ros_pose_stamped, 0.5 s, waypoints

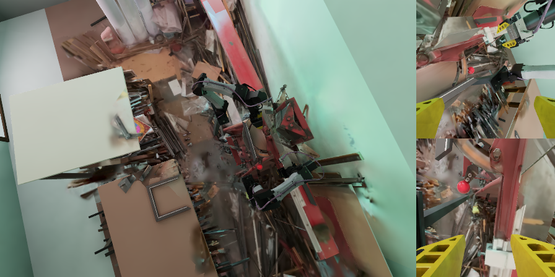R 211 -234 153, -1 23 -97, 99 12 2, 48. L 154 73 267, 19 -83 -53, -42 -56 72, 94. Camera -248 -97 1397, 7 17 -98, 93 -36 0
right_pose: {position: {x: 0.2113, y: -0.2335, z: 0.1529}, orientation: {x: -0.659, y: -0.743, z: -0.083, w: 0.081}}
right_gripper: {position: 0.0477}
left_pose: {position: {x: 0.1536, y: 0.0728, z: 0.2672}, orientation: {x: 0.862, y: -0.146, z: 0.189, w: 0.448}}
left_gripper: {position: 0.0940}

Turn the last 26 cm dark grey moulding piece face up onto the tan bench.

right_pose: {position: {x: 0.3299, y: -0.3719, z: 0.1316}, orientation: {x: -0.688, y: -0.720, z: -0.057, w: 0.073}}
right_gripper: {position: 0.0468}
left_pose: {position: {x: 0.1536, y: 0.0728, z: 0.2671}, orientation: {x: 0.861, y: -0.147, z: 0.189, w: 0.448}}
